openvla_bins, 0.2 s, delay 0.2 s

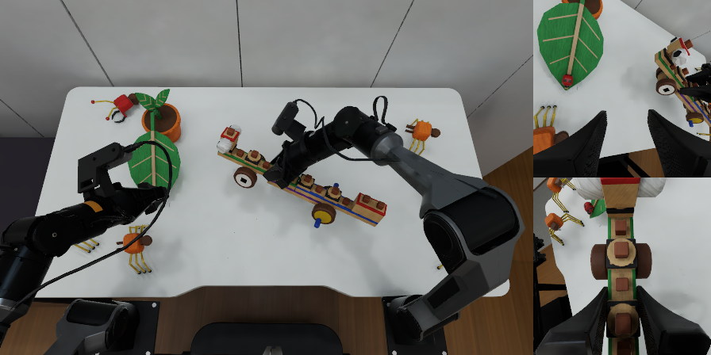R 14 -18 761, -65 34 68, 37 -65 67, 31. L -220 37 660, 38 -15 91, 87 -29 -41, 46. Camera 854, 1 -38 -93

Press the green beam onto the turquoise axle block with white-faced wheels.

127 128 141 143 127 106 0 121 127 126 142 114 147 119
